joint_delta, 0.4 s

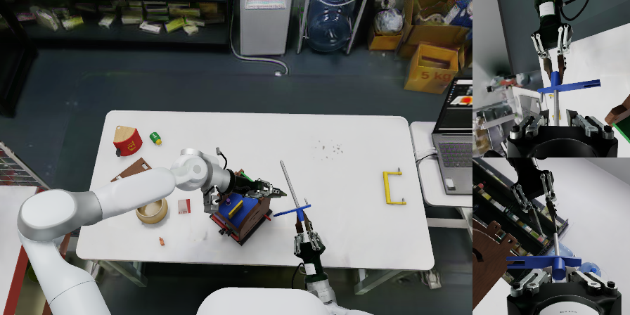R joints -46 34 -48 104 -3 4 69, 445 -173 207, 95 21 21, 3 -77 64, 20. L joints 148 55 -94 -89 25 -31 -2, 489 -109 255, 3 -84 -53, 16 53 -83, 28. Camera 48 -13 1338, 46 3 -89, 3 -100 -2

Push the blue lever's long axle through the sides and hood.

R500500499500499500500480 L513530501517501511496500
